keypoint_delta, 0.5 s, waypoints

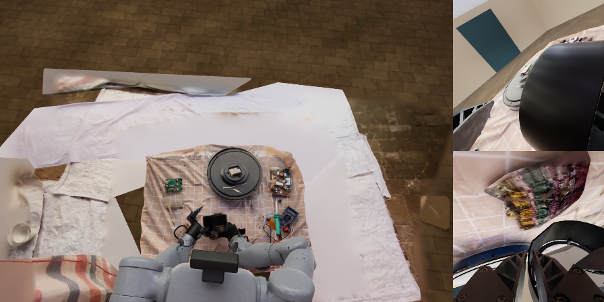R 26 1479 294, -35 62 70, -93 -33 -18, 6. L -67 1433 332, 49 22 84, 65 55 -52, 83. Camera 1557, 2 90 43, 100 -2 0

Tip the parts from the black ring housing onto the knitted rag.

R494469506515545450526548461 L498502499508506483518508496
